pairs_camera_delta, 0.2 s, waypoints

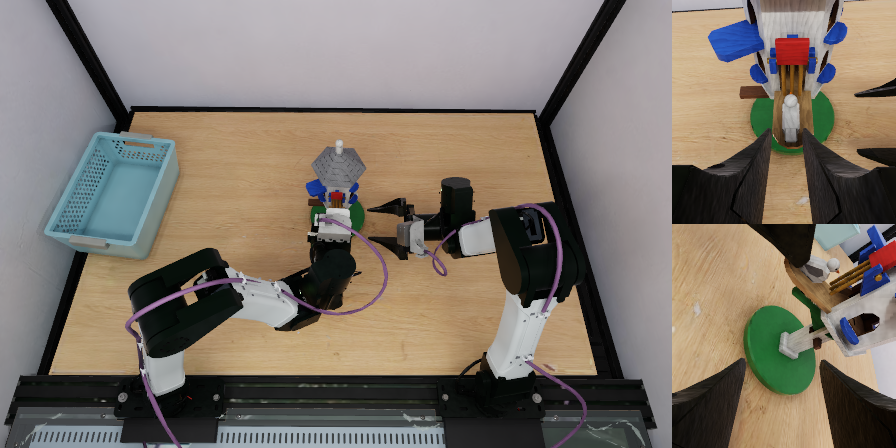R 81 3 1013, -99 3 13, -6 -97 -23, 60. L -7 4 960, 5 -81 59, 100 6 -1, 25. Camera 963, 1 -50 -87

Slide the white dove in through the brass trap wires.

R: position x=+0 y=+0 z=+0 grip=+1 | L: position x=+4 y=+2 z=-2 rotation rx=+2.5 ry=-0.1 rz=+0.7
